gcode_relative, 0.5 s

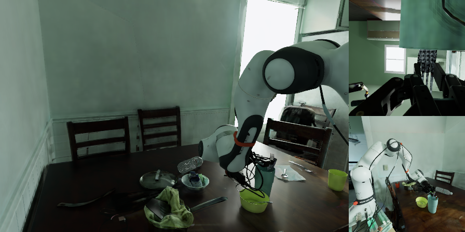R 404 400 176, 78 -57 -25, 59 81 -2, 25. Camera -563 163 573, 75 62 -22, 64 -77 2

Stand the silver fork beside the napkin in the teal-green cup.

G91 G1 X-0.4 Y0.1 Z-0.5 A0.3 B0.3 C-0.1 S40.4
